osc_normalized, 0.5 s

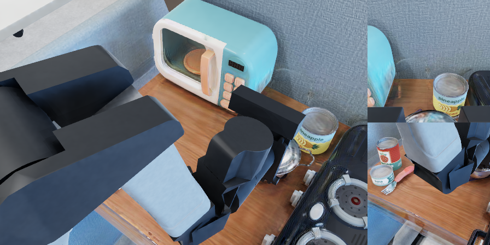R 432 -66 66, 98 4 -22, 4 -100 0, 15. Camera 42 -183 569, 51 40 -76, 61 -79 0

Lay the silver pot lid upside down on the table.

[0.014, -0.010, 0.231, -0.034, -0.134, -0.007, 1.00]
